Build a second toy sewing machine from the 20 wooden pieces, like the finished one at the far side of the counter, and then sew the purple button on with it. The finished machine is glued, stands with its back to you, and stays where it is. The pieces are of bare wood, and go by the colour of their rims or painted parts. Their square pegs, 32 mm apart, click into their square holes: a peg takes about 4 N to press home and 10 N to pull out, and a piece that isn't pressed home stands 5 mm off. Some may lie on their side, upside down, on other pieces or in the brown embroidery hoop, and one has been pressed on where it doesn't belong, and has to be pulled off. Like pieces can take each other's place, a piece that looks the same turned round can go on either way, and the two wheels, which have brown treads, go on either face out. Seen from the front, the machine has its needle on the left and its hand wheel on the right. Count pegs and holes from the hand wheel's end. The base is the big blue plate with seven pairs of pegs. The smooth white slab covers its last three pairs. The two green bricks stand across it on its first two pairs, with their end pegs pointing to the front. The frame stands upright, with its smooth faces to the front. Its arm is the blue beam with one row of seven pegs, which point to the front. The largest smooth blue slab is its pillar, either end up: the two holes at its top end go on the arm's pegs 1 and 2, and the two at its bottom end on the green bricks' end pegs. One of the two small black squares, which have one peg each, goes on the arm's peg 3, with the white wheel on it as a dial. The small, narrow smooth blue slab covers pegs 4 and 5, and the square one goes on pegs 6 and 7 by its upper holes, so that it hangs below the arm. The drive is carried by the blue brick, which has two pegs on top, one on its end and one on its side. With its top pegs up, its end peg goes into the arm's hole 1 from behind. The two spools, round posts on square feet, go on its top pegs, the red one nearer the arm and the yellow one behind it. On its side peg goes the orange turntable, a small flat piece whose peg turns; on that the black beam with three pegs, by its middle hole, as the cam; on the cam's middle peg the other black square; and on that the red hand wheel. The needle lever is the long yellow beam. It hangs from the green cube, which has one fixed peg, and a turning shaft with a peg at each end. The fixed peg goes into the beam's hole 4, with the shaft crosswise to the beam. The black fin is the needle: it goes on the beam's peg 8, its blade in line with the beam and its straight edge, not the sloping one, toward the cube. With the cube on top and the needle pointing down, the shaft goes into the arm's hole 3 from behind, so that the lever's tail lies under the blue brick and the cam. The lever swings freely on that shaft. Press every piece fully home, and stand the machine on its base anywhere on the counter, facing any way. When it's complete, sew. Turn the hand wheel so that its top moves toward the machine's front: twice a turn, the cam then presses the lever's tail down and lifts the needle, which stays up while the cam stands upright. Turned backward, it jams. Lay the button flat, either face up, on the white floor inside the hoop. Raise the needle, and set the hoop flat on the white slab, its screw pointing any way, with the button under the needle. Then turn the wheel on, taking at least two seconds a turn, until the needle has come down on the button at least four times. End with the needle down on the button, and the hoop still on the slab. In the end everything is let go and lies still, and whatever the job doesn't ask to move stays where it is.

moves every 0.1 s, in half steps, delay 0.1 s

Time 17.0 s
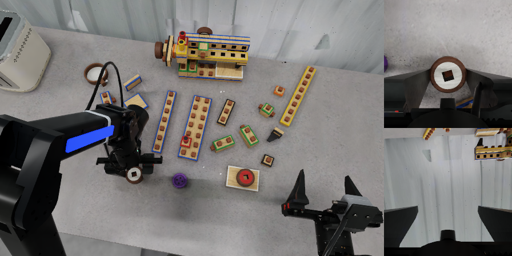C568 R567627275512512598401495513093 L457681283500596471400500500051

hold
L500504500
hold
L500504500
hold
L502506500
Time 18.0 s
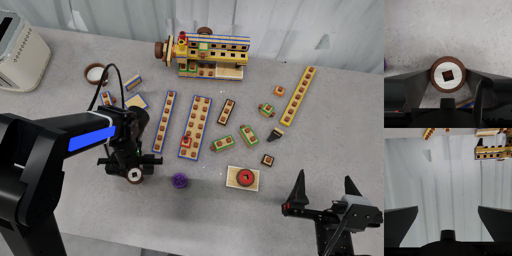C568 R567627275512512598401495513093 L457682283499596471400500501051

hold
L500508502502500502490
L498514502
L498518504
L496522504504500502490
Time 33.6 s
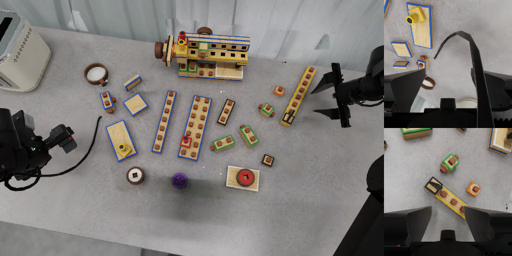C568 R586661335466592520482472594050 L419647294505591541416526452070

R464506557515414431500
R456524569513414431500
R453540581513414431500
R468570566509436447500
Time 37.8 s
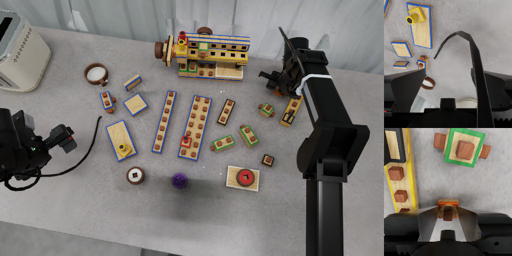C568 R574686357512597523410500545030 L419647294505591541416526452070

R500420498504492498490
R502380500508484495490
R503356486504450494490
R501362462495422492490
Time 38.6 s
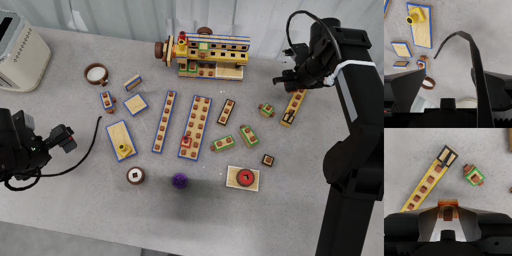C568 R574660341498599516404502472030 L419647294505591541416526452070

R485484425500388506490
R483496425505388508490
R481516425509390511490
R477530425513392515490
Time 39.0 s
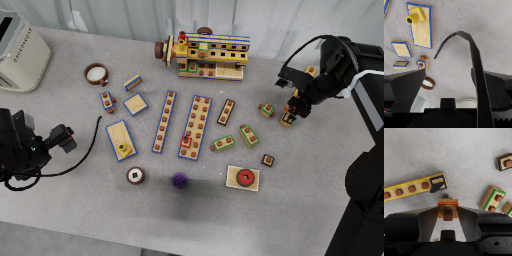C568 R572662326486599507436496424030 L419647294505591541416526452070

R478548437515412515490
R481558449515428515490
R484558471515454509490
R489554483513472507490
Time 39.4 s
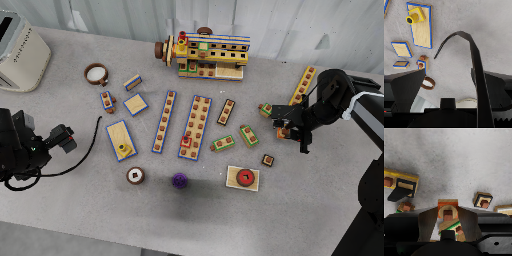C568 R569674313475597500481496402030 L419647294505591541416526452070

R492546497510486503490
R494540504506494504490
R497522510506498504490
R497512508
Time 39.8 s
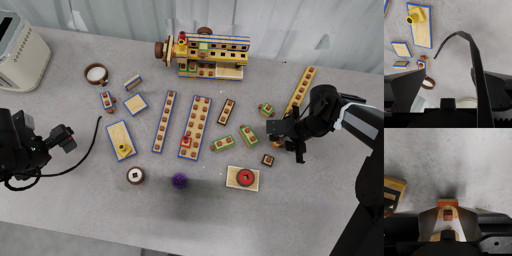C568 R568685311474596501490498400030 L419647294505591541416526452070

R494498506
R494494504
R496494504
R496494504
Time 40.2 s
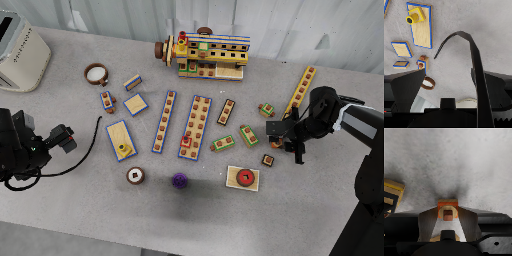C568 R568686311472596501490498401030 L419647294505591541416526452070

R496494504
R496494504
R496496502
R498496504
R498496504
R496496502
R498496502
R498496502
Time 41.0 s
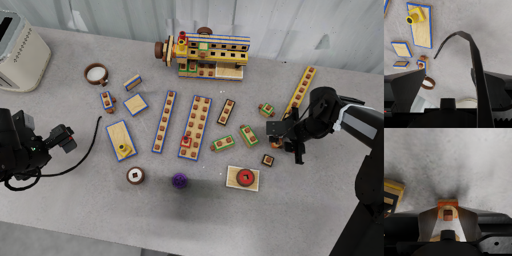C568 R568686311472596502490499401030 L419647294505591541416526452070

hold
hold
hold
hold
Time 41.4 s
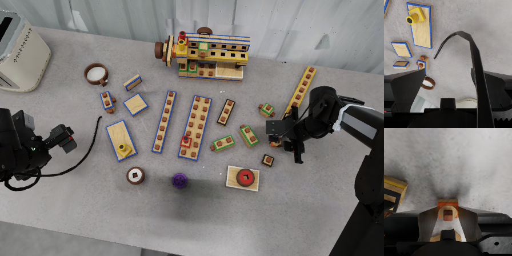C568 R568686312472596503490500400030 L419647294505591541416526452070

hold
hold
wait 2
R500502502500500500520
R498502502500500500520
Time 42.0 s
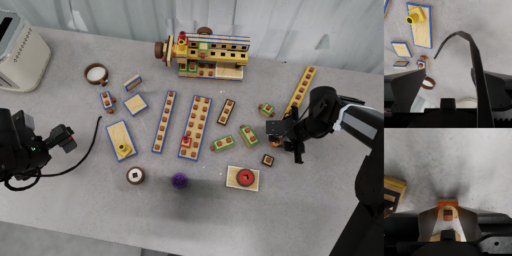C568 R568686311472596503490500400031 L419647294505591541416526452070

R504486502500500500518
R508470499
R511434511496514498500
R512408525490528497500
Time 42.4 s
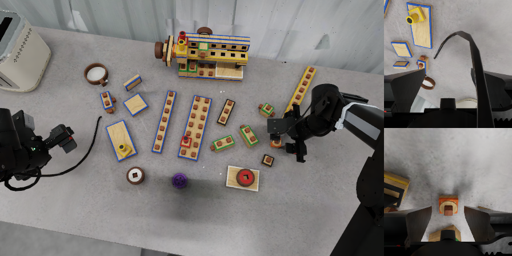C568 R568682312472596503490500401050 L419647294505591541416526452070

R489420545479560491500
R465446552471582490500
R439476552469596488500
R435490546469600488500
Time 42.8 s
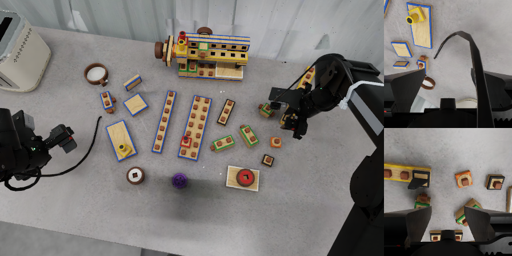C568 R565667323478597503456493411050 L419647294505591541416526452070

R435496544475604486500
R431502543479604485500
R424510537483604485500
R420516533485604485500
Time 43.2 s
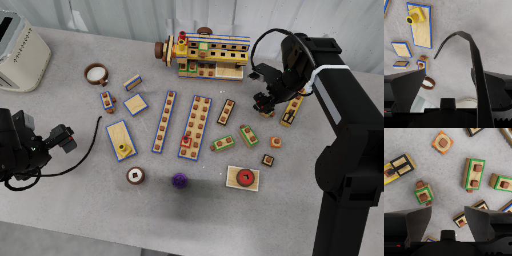C568 R551665332486599501413488453050 L419647294505591541416526452070

R418526526489604485500
R417534522491604485500
R427552515493594486500
R436568506495584486500
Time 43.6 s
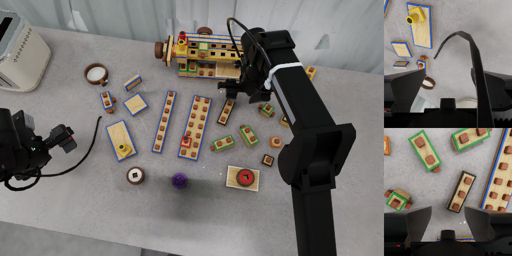C568 R534668337494600500401494511050 L419647294505591541416526452070

R468566502497554488500
R492556505499530490500
R507532508502512494500
R513520509502506494500
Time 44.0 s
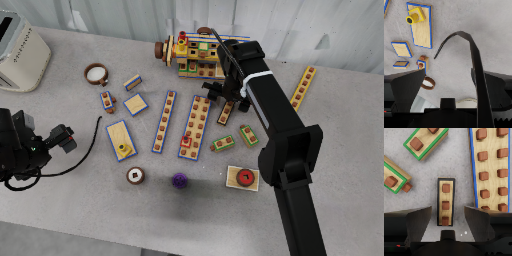C568 R526678336498600498408499538050 L419647294505591541416526452070

R511510507502504496500
R510510503502502494500
R508512503
R506508504
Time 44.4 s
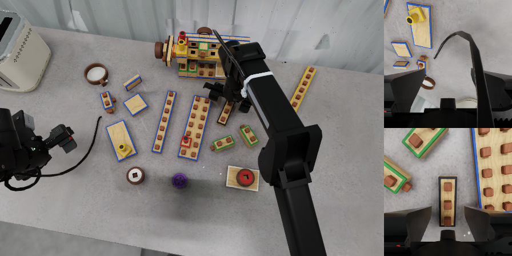C568 R527679337499600497408500540050 L419647294505591541416526452070

R502504506
R502504502
hold
hold
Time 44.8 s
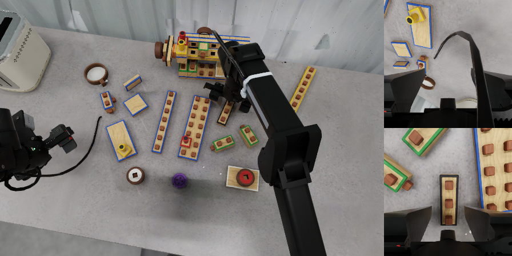C568 R528679337500600499408501540050 L419647294505591541416526452070

hold
R498514500
R498526498
R498540498
R498542500
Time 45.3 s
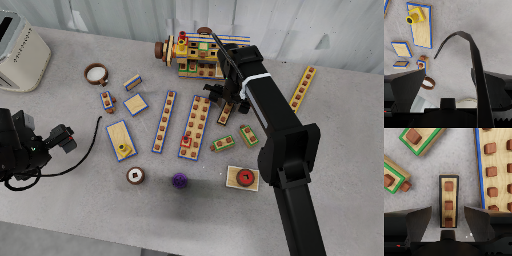C568 R528683337501600498408501540050 L419647294505591541416526452070

R498532502
R500526500
R500514500500500500460
R500506500500500500460
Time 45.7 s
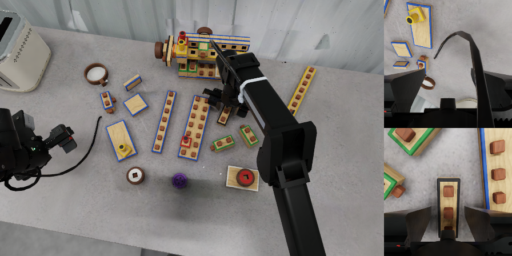C568 R527688337501600499409501540043 L419647294505591541416526452070

R500502498500500500463
R502502498498500500469
R502502498498500500469
R500502498498500500469
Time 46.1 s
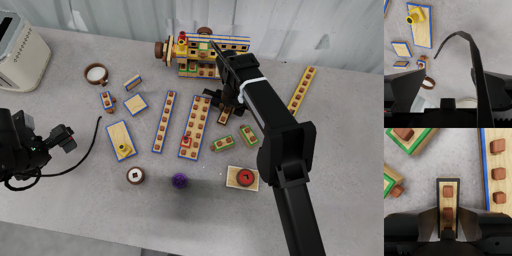C568 R527688337500600499409501540031 L419647294505591541416526452070

hold
hold
hold
hold
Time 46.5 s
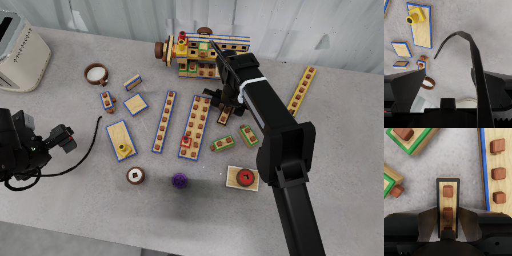C568 R527688337501600499409501540031 L419647294505591541416526452070

R500484500
R500468500
R524436498502496500490
R546414495504490500490
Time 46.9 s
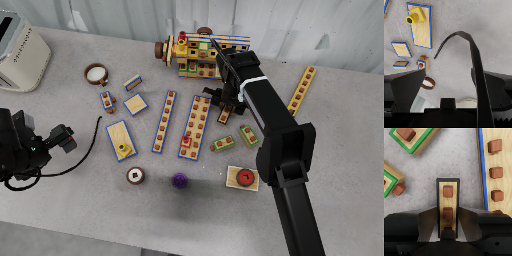C568 R528686337501600498408501540031 L419647294505591541416526452070

R581410485506482502490
R609420475506476502490
R615450454504470502490
R610470439504468502490
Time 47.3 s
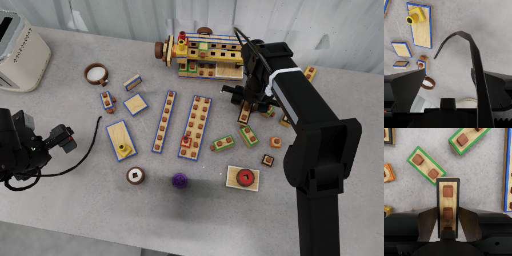C568 R544673331501600497405502532031 L419647294505591541416526452070

R593492428504468502490
R581506424506470502490
R556524440506476502490
R537534457508482503490
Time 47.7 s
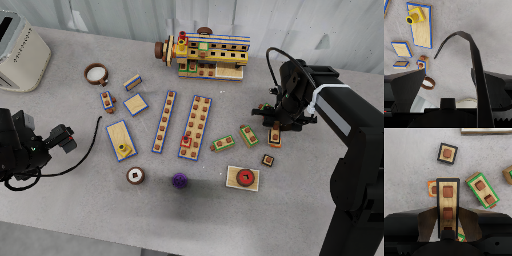C568 R562673315501600496401502516031 L419647294505591541416526452070

R515530487508488503490
R502522506508494501490
R497506514508498501490
R494502506
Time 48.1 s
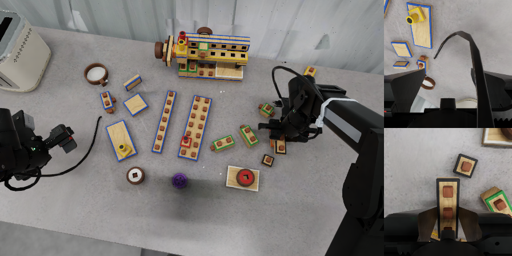C568 R566679311501600498401501511031 L419647294505591541416526452070

R496496504
R496494506
R496494504
R496494504
R496496504
R498496504
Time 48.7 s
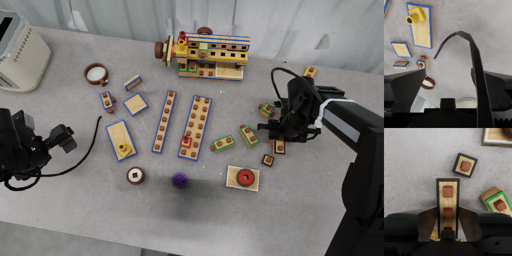C568 R566680311500600498401500510031 L419647294505591541416526452070

R500496502
R500496502
hold
hold
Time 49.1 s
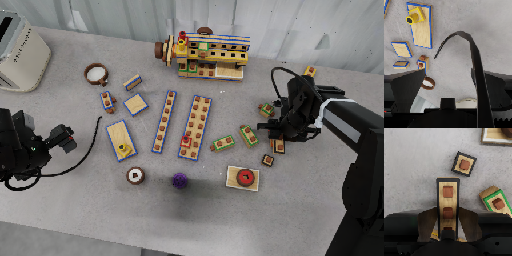C568 R565680311500600499401500510031 L419647294505591541416526452070

hold
R502504498
R504506498
R504506498
R502506498
R504506498
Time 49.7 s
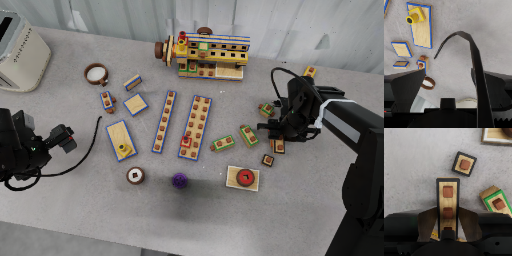C568 R565680311500600500400500510031 L419647294505591541416526452070

R504506498
R502508496
R502508496
R502506496
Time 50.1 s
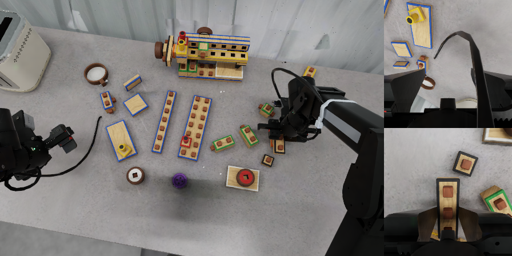C568 R566680311500600500400500510031 L419647294505591541416526452070

R500506498
R500508498
R502508498
R500506498
R500506498
R500506498
R502506498
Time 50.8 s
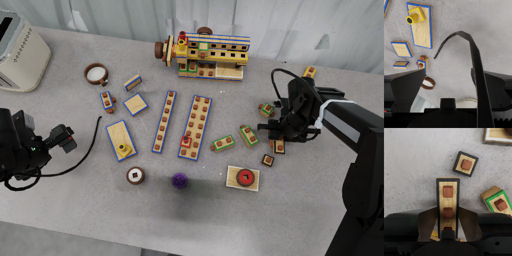C568 R566681311500600500400500510031 L419647294505591541416526452070

R500506498
R500506498
R500506498
R500508500
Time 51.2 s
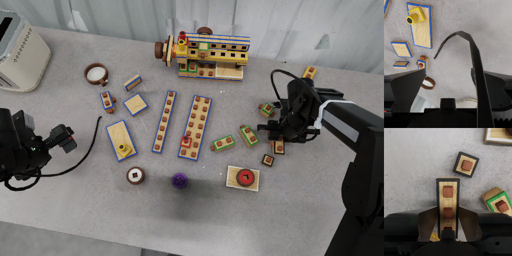C568 R566682311500600500400500510031 L419647294505591541416526452070

R500506500
hold
hold
hold
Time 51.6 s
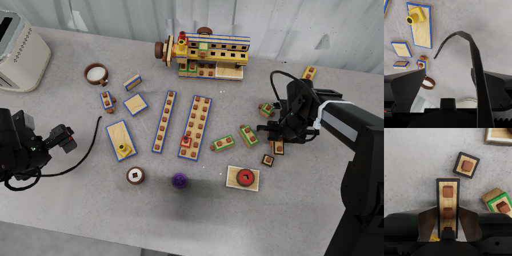C568 R566682311500600499400500510031 L419647294505591541416526452070

R500510494496500500490
R499518488494500500490
R499524484492500501490
R499528480492500501490
R499522482492500501490
